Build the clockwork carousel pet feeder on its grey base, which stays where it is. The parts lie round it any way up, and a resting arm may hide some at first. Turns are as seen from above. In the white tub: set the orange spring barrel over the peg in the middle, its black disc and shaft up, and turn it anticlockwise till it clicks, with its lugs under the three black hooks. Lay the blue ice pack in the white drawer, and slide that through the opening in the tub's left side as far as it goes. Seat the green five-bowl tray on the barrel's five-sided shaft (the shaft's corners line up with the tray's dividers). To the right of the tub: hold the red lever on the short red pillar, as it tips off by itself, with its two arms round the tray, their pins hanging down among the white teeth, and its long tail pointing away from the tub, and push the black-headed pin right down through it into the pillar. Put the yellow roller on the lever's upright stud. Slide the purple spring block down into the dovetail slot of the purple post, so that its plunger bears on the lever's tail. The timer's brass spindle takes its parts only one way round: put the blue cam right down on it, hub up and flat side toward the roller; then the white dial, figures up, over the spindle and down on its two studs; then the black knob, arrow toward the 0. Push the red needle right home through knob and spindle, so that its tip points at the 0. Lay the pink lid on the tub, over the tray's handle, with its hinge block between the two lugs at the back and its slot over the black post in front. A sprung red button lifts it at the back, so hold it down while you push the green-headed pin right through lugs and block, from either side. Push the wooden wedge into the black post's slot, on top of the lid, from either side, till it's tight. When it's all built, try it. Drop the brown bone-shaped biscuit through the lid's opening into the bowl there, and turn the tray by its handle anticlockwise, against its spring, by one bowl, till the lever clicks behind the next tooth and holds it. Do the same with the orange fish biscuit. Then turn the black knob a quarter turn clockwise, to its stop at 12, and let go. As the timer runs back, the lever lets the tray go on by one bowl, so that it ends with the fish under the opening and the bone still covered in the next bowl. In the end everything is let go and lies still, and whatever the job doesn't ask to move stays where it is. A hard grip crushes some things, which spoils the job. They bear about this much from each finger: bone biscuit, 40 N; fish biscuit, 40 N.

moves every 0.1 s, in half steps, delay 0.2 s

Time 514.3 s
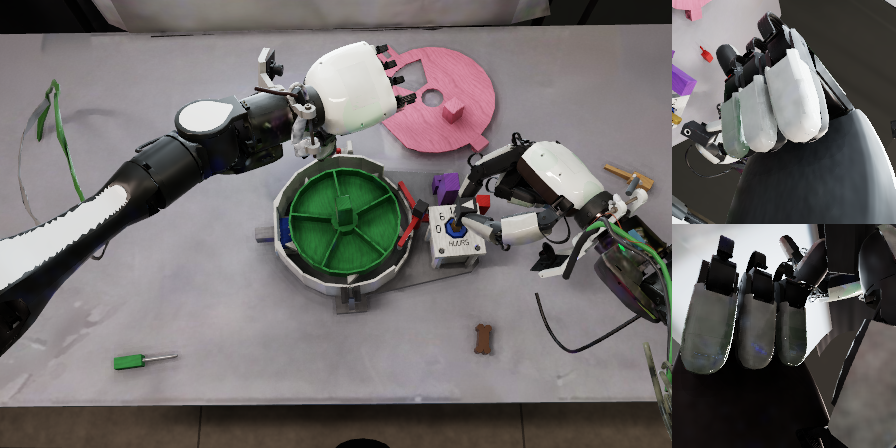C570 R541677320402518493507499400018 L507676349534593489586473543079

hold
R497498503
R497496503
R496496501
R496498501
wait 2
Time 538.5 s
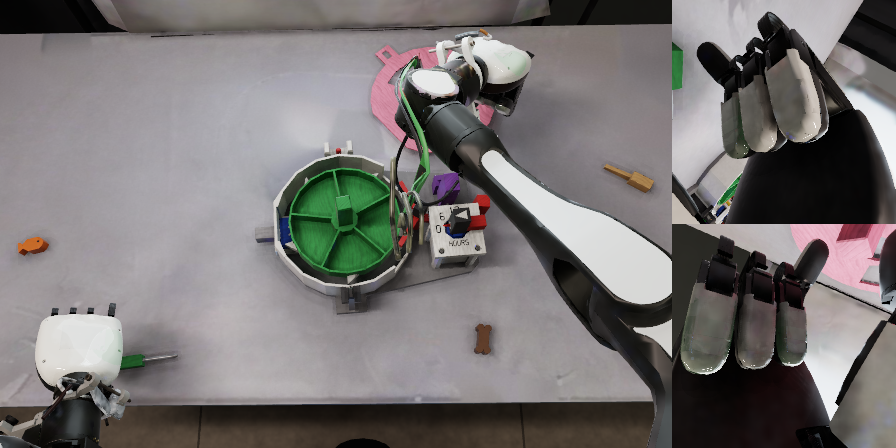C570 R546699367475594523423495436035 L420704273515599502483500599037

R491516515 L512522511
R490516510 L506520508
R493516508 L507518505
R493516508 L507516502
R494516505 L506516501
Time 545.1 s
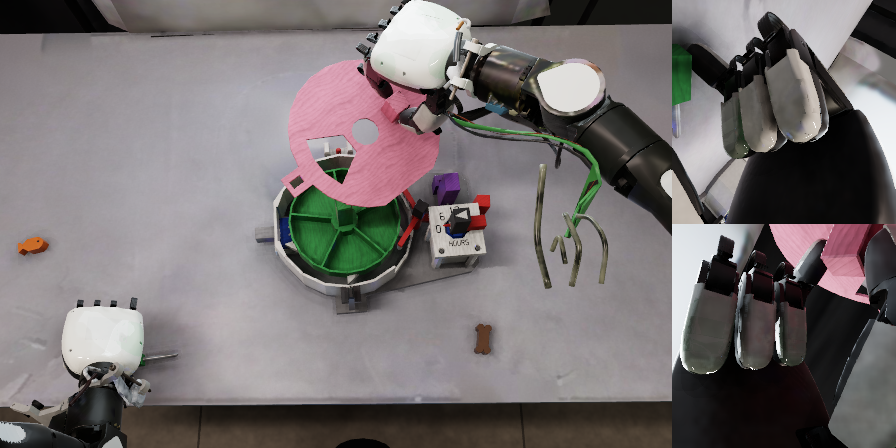C570 R518665349459589481569517430023 L422712276516599502485500599014

R460472473497460487490
R460472473496460485490
R460472473495460484490
R459478474495462484490
R460482476493462482490
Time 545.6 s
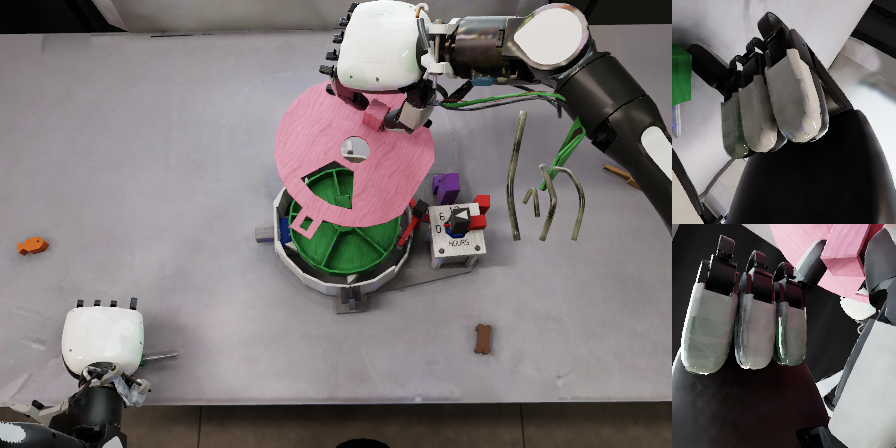C570 R511659343479592468589505455023 L422712276516599502485500599014

R464502475496462485490
R464518475497460490490
R469538474493460495490
R471548477493460498490
R479536484494474499490
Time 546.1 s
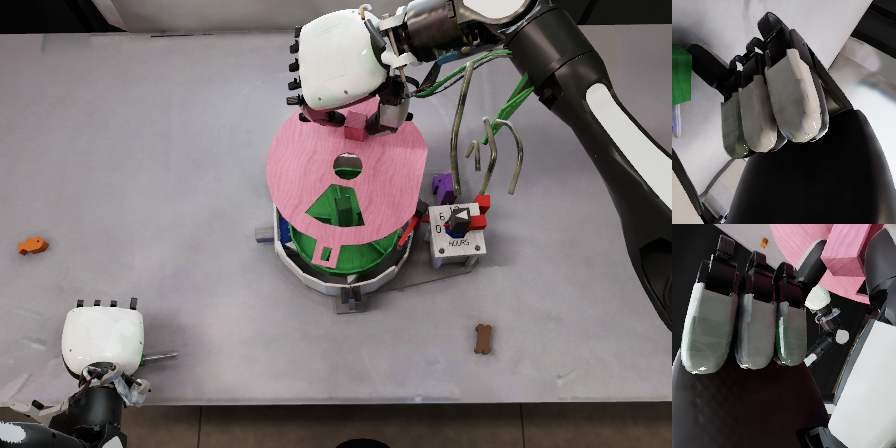C570 R505661339500593464599495486023 L422712276516599502485500599014

R482530484494482499490
R483526488497484503490
R486530488497484503490
R488524489496488501490
R490518490496492501490
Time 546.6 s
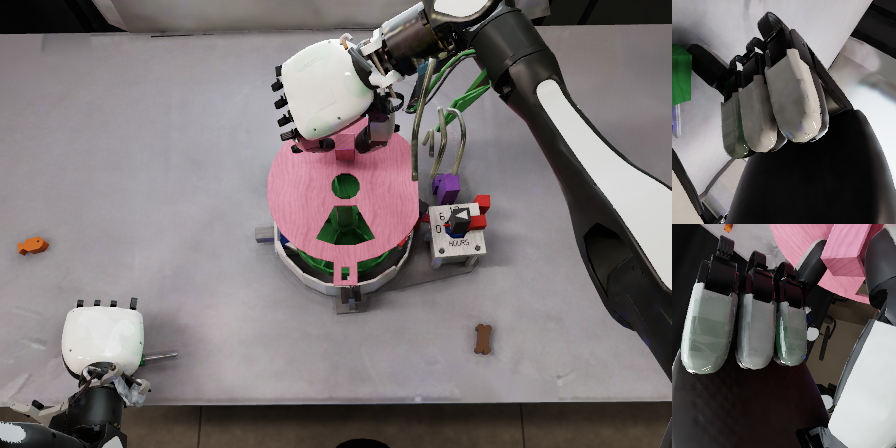C570 R503668337506593464600494502023 L422712276516599502485500599014

R489514493
R491516492498496501490
R492518493498494501490
R492514493
R492512493
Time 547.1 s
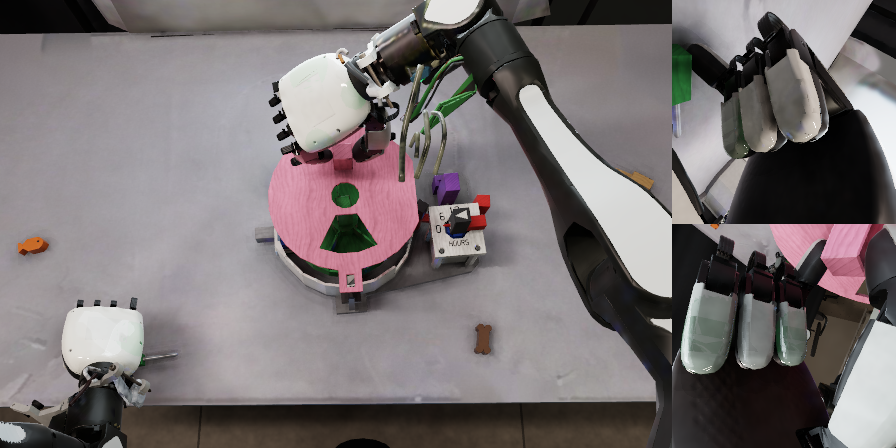C570 R502672336508593463600494508023 L422712276516599502485500599014

R493510495
R495506497
R495504497
R493502495
R493500495
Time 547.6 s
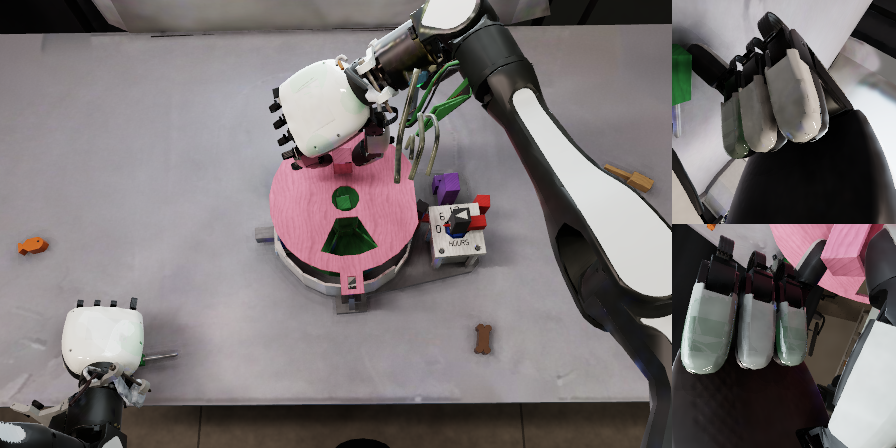C570 R502674336508593463599494509023 L422712276516599502485500599014

R495500494
R495500497
R497500497
R497500497
hold
hold
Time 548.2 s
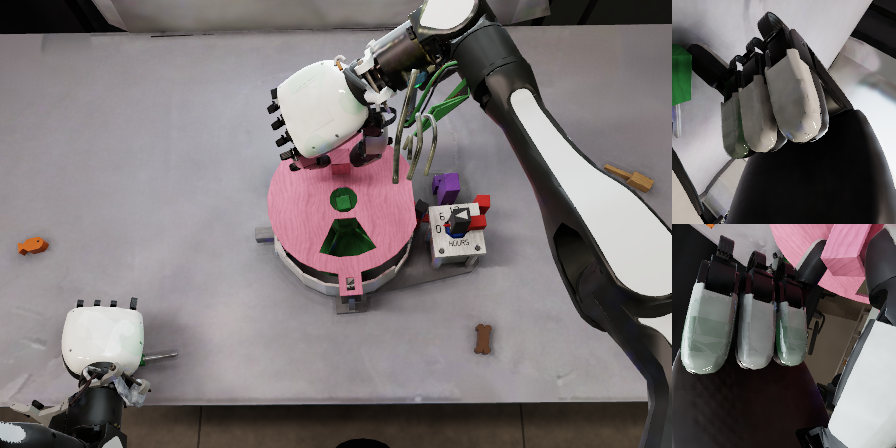C570 R501675335508592463599495509023 L422712276516599502485500599014

R500506500
R500510500
R499518498
R499524498
R500526500
R498524501
R498520501
R498512501
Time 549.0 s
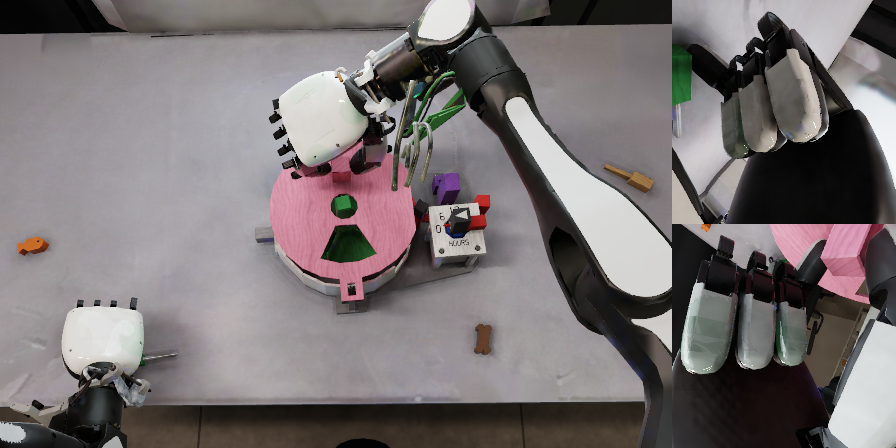C570 R501680335508592463599495510023 L422712276516599502485500599014

R498512501
R498512501
R498516501
R498514501
R498510501
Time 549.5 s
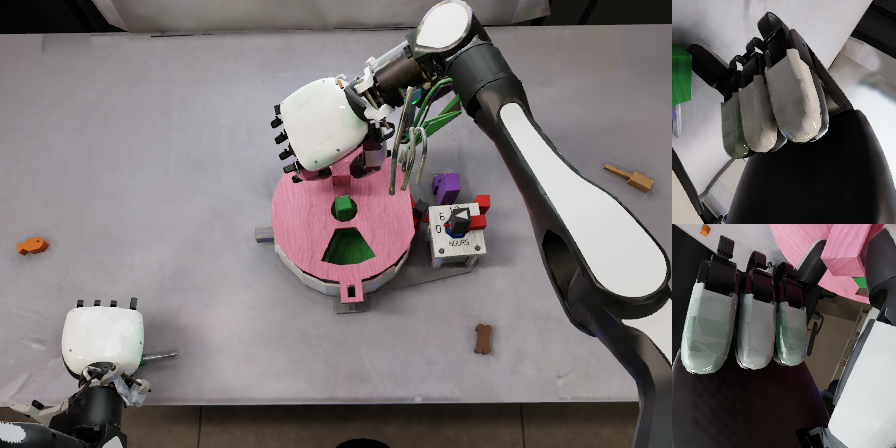C570 R501683335508592463599495510023 L422712276516599502485500599014

R497504500
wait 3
R500502500
R498504501
R500508503
R498510501
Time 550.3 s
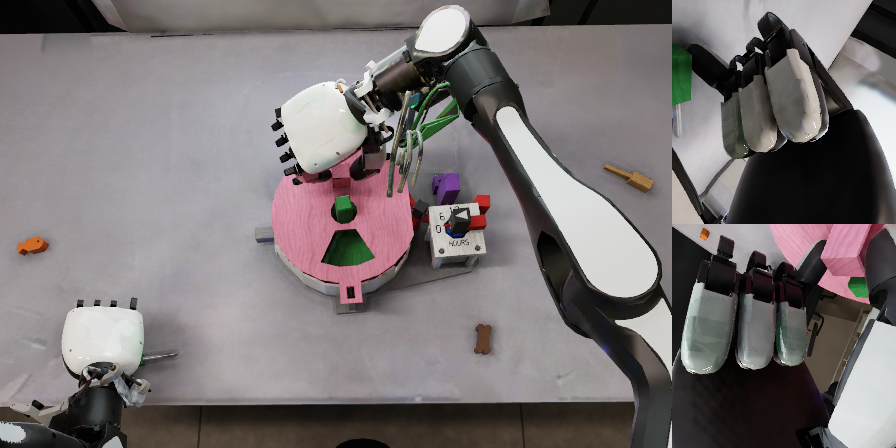C570 R501685335508592462599495509023 L422712276516599502485500599014

R500510500
R499510498
R499508498
R499508498
R499504498
